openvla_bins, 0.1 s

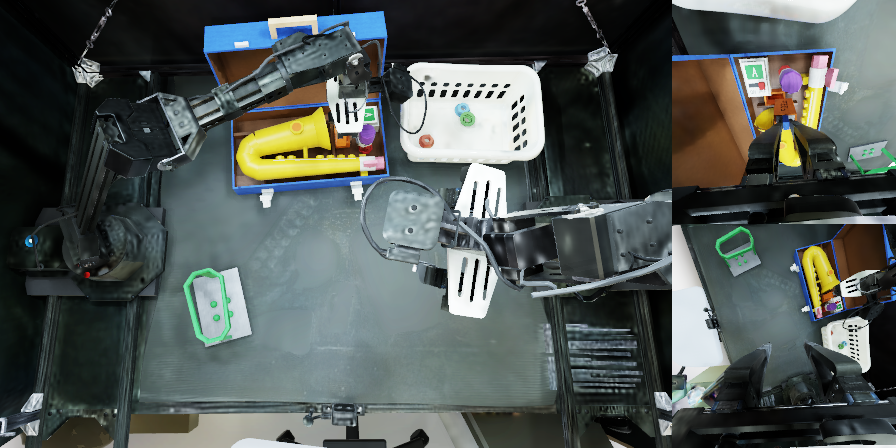R 109 20 506, -36 2 93, 19 -98 9, 50. L 7 -201 803, -1 25 97, 7 97 -24, 8. Camera 860, -2 -22 -98

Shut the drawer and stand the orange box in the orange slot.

128 128 128 128 128 128 213 127 126 130 128 128 128 0
